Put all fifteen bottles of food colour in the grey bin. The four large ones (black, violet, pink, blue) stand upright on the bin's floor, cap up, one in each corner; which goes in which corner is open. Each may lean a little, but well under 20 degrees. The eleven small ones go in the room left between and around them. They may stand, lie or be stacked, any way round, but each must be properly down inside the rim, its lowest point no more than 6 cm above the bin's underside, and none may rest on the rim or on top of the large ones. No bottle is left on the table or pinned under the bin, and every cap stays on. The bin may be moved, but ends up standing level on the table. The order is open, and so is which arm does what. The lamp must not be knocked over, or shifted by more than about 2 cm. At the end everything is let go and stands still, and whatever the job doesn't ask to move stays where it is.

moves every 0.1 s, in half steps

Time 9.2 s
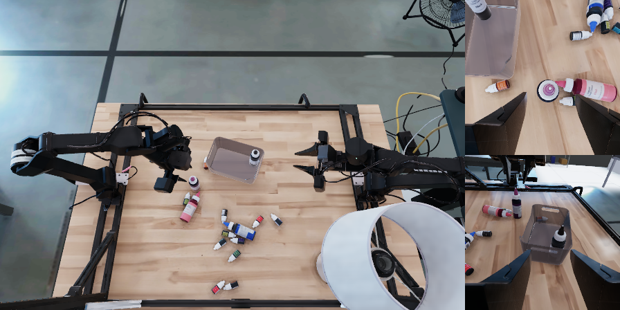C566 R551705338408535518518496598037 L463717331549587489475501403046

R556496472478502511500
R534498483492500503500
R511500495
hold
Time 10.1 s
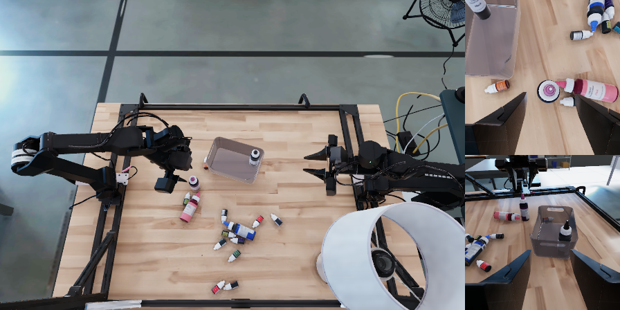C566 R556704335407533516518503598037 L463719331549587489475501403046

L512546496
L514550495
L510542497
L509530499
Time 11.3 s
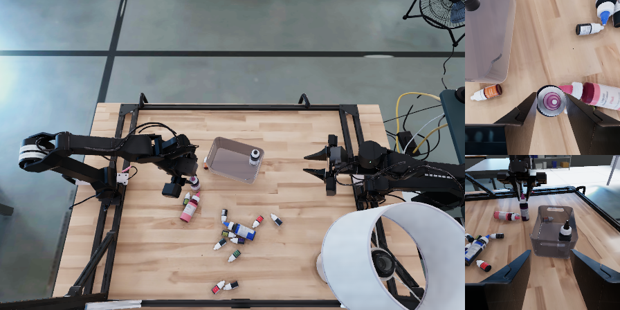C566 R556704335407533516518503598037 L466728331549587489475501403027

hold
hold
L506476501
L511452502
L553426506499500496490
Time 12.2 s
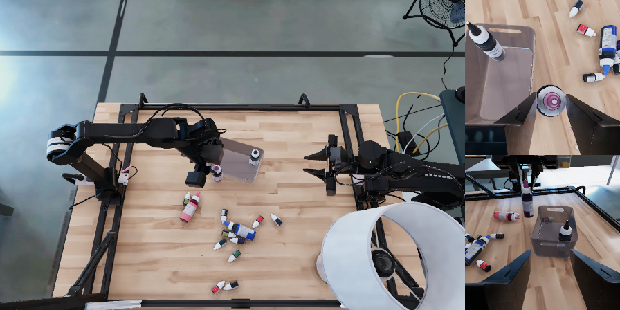C566 R556704335407533516518503598037 L490711335550586489475502403027

L575480525505500497490
L538494515
L512494503
L502496499
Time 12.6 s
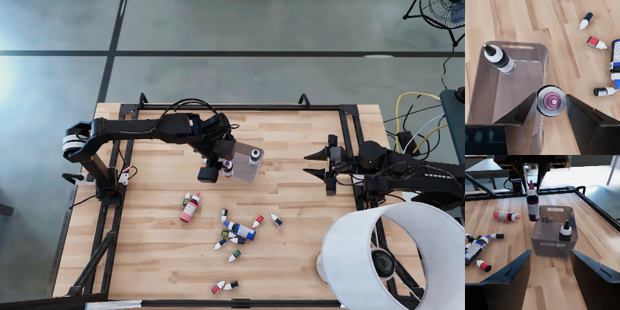C566 R556704335407533516518503598037 L496710337550586490475503403027

hold
hold
L501496502
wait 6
L520500508
L542500514
L566510520
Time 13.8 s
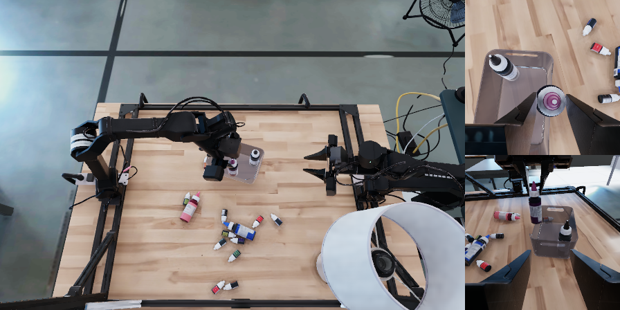C566 R556704335407533516518503598037 L502710339551586490475503403027

L578524520501500502490
L570544509500500503490
L559554497498500504490
L537560493
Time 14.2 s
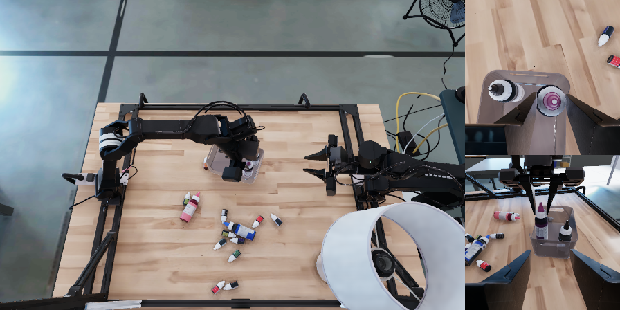C566 R556704335407533516518503598037 L515719340549587489474502403027

L522558497497500502490
L509544499
L503530500
L498516501500500500514
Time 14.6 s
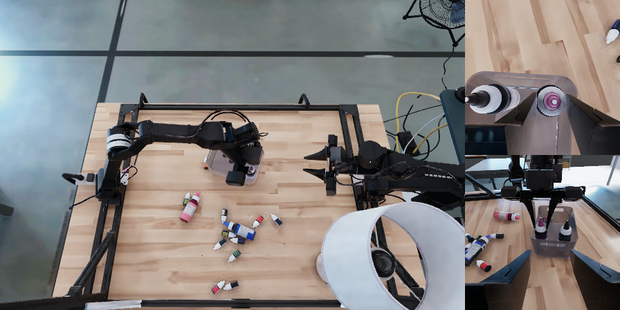C566 R556704335407533516518503598037 L517727340548587488474501403028

L498506501500500500512
L498504501498498501509
hold
hold
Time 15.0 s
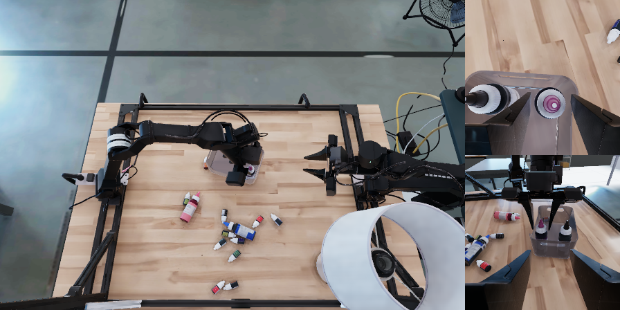C566 R556704335407533516518503598037 L517727340548587488475501403038

hold
hold
L492486499
L484470499
L473468487497502502500
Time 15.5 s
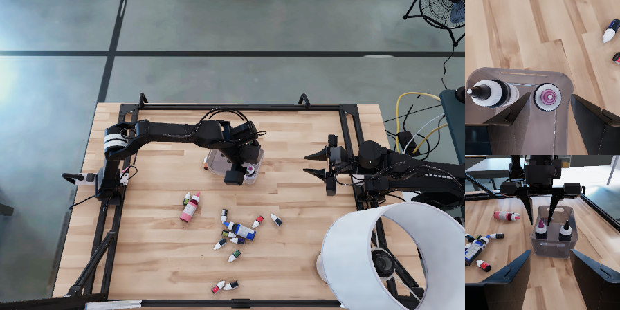C566 R556704335407533516518503598037 L515724339548587488475501403038

L464476474492502503500
L453492448480506507500
L450506423473510510500
L450516398464514511507
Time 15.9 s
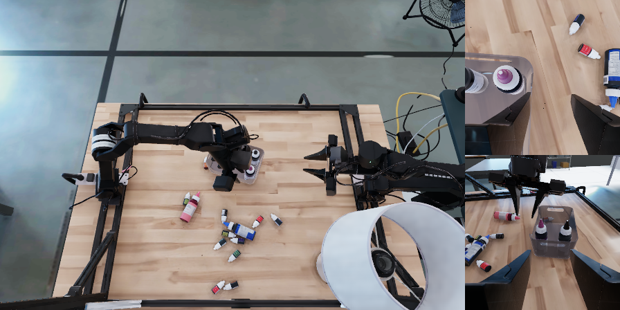C566 R556704335407533516518503598037 L506722328543586473471485406039

L452524384460516513507
L460532381465516513505
L467538386469514512500
L482544417482508506500
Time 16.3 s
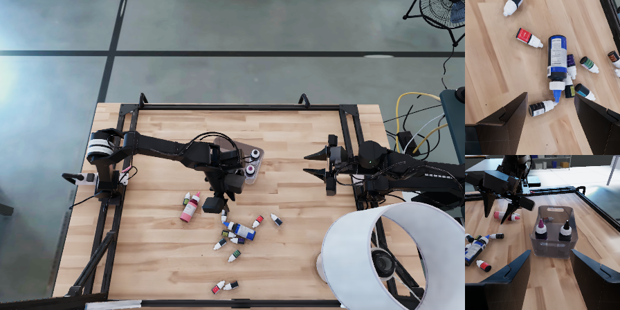C566 R556704335407533516518503598037 L498729306532581450464462415045

L494546447491502501500
L499528478
L500510493
hold
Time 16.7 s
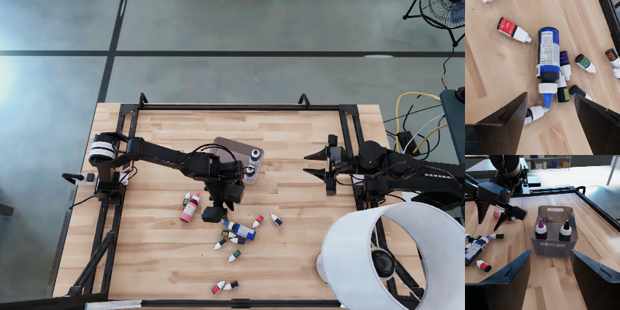C566 R556704335407533516518503598037 L498734301532580449464460416045

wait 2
L503516490
L504532482
L504550475
L506556474
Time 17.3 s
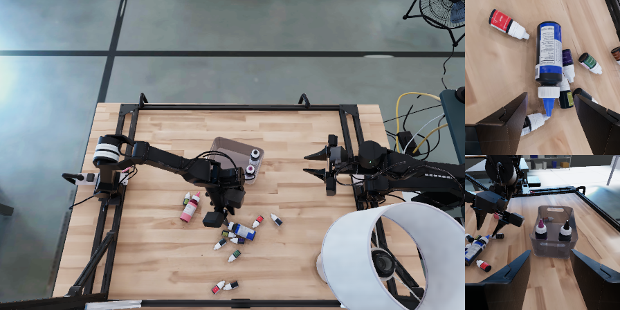C566 R556704335407533516518503598037 L498740298532580449464460416045

L507546478
L504532485
L501516492500500500469
L500508497500500500469
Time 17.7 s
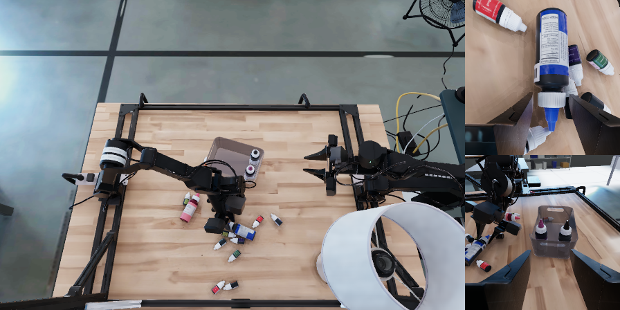C566 R556704335407533516518503598037 L499746295532580449464460416030

L499504498501500502480
L500502500501500502489
L500500500500500500489
L500502500500500500489
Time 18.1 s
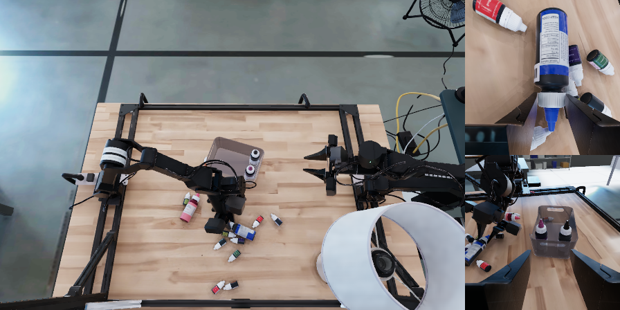C566 R556704335407533516518503598037 L499746295532580449464460416026

L498504501
hold
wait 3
L498478511503502498490
L496456525506502498490
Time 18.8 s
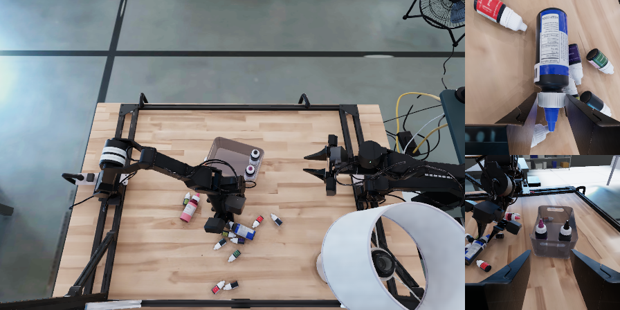C566 R556704335407533516518503598037 L498744296531581450464461415026

L491430560524508493490
L488416590541514488490
L487416605564526486490
L486426608579532490490
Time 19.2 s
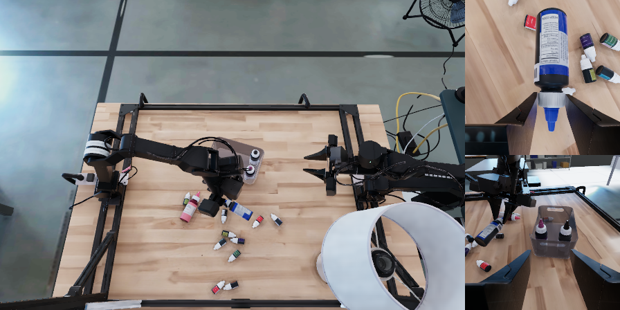C566 R556704335407533516518503598037 L496729313531591474450492414026

L485432606585538498490
L485438609585536506490
L487452585567528508490
L492466565550520508490
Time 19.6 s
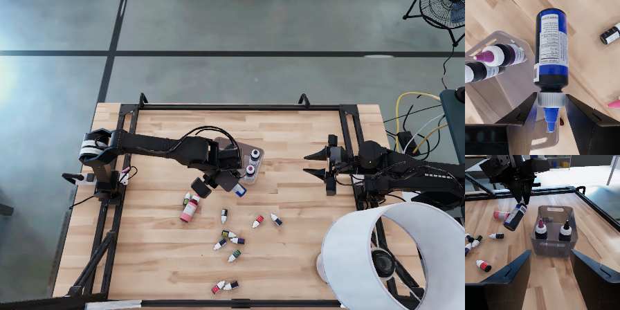C566 R556704335407533516518503598037 L493719332526595516431530434026

L498482531523510505490
L501492512508504501490
hold
hold
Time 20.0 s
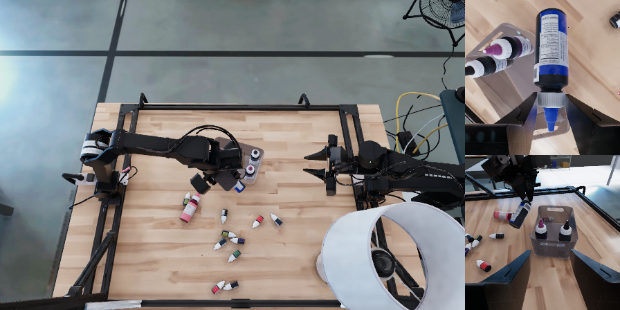C566 R556704335407533516518503598037 L493717334525595521428533439026

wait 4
L497492520
L494486543503500500490
L493486562521508509490
L493492566539516517490
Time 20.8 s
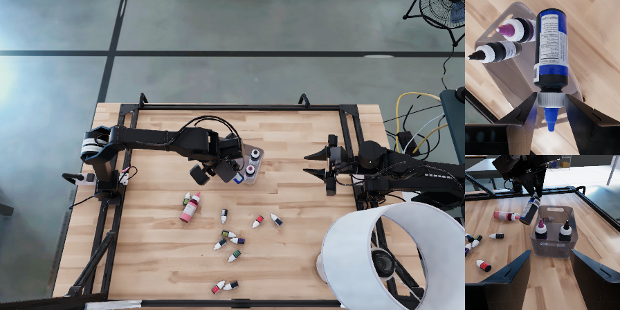C566 R556704335407533516518503598037 L492715343522593529425535444026

L493500569557524528490
L493506569567526538490
L490510566572528549490
L492512567574526555490
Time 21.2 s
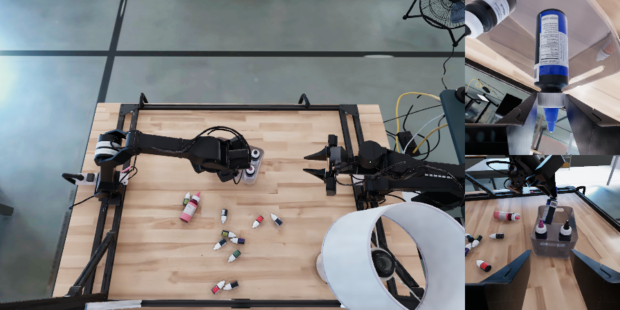C566 R556704335407533516518503598037 L491717356507576565407529477026

L493520559565520557490
L494520553556514554490
L496532540536508536490
L498540528521504522490
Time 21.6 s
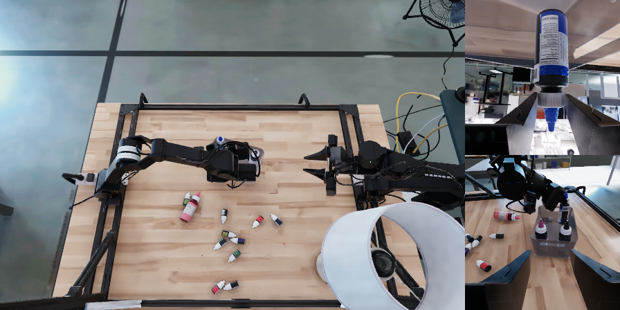C566 R556704335407533516518503598037 L490723365495551586400503492026

L500538514509500509490
L501528504
L498514501500500500514
L498506501500500500513
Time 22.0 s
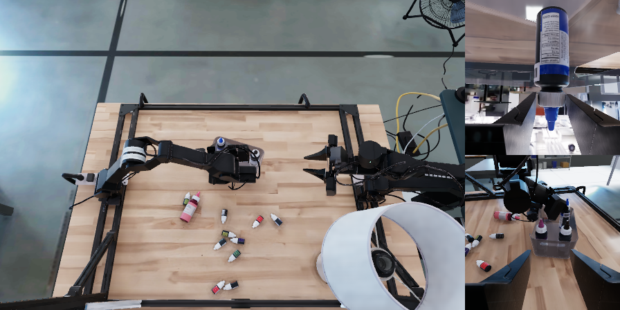C566 R556704335407533516518503598037 L489728366494549587400501492032

L500502500500502500510
hold
hold
hold
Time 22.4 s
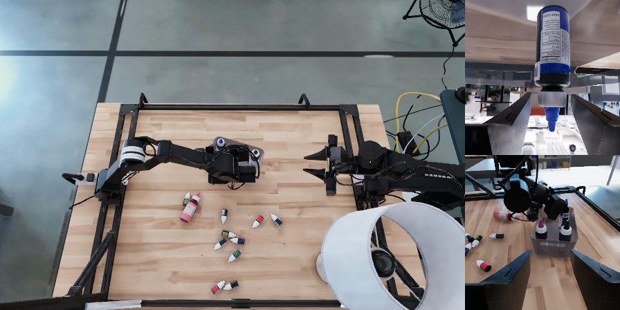C566 R556704335407533516518503598037 L489728366494549587400502493038

hold
L496484483497500502500
L494468467494500502500
L482470444473502510500
L470486430454502518500
